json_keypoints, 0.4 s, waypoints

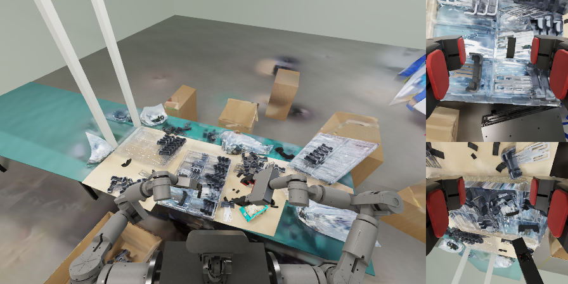R 468 -168 229, 36 35 -86, -89 40 -21, 106. L 515 136 198, 43 -18 -89, -25 -97 8, 106. Camera -116 28 1238, 70 -2 -71, 0 -100 3
{"right": {"points": [424.4, -209.9, 333.1, 524.0, -193.3, 242.6, 411.8, -142.4, 216.2]}, "left": {"points": [464.0, 157.2, 304.3, 499.4, 74.7, 202.8, 530.8, 196.3, 193.1]}}

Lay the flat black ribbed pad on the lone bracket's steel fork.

{"right": {"points": [397.9, -314.5, 346.8, 479.7, -311.0, 238.8, 374.1, -242.5, 234.5]}, "left": {"points": [474.7, 112.8, 277.4, 516.0, 24.9, 182.8, 556.9, 143.8, 174.2]}}
